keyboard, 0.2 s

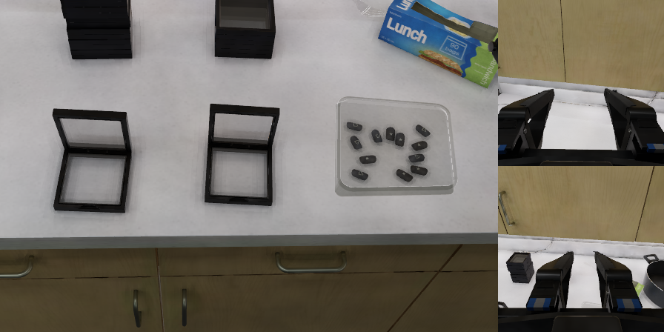R 234 255 358, -16 4 99, 99 -2 16, 28. L -367 213 219, -27 -10 96, 96 2 28, 65. Camera 701, 7 83 55, 100 -9 0

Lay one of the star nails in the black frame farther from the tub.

R> f45 w12 k11 l2 x1
